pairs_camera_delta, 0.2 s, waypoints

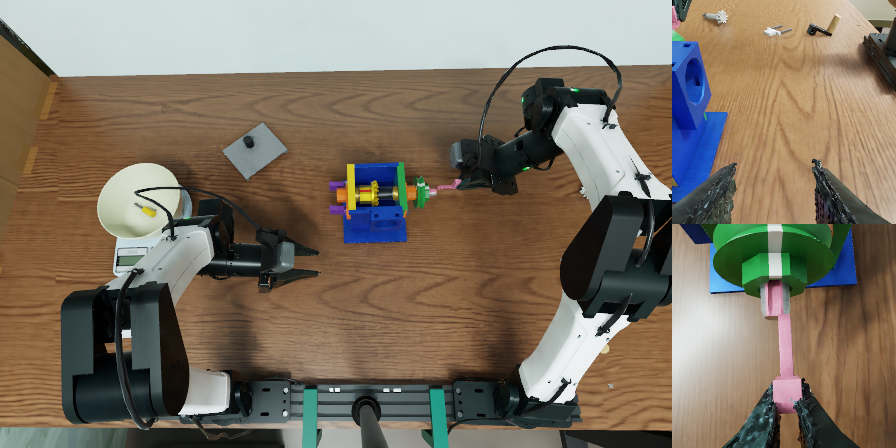R 245 -79 744, -56 31 77, -2 -93 36, 9. L -45 70 685, 97 7 23, 2 94 -35, 30. Camera 799, -4 -34 -94

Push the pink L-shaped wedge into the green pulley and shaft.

R: position x=-1 y=+6 z=+2 rotation rx=-0.3 ry=+0.0 rz=+0.4 grip=-9 | L: position x=+0 y=+0 z=+0 rotation rx=+0.7 ry=+0.0 rz=+0.3
